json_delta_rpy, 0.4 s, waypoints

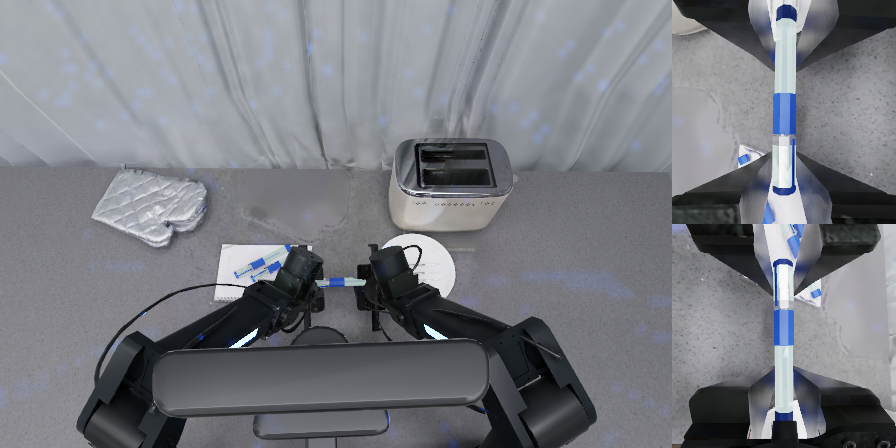R 364 -69 97, 47 38 -80, 87 -4 49, 17. L 363 12 105, 44 -28 -86, -89 2 -46, 18. Camera 70 -19 929, 47 -1 -89, -6 -100 -2

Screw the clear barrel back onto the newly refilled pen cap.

{"right": {"position": {"x": 1.9, "y": -2.2, "z": 0.0}, "rotation": {"roll": -0.1, "pitch": 18.3, "yaw": 0.6}, "grip": 0.00}, "left": {"position": {"x": -3.0, "y": -2.6, "z": -1.7}, "rotation": {"roll": 0.3, "pitch": -18.1, "yaw": -2.4}, "grip": 0.00}}
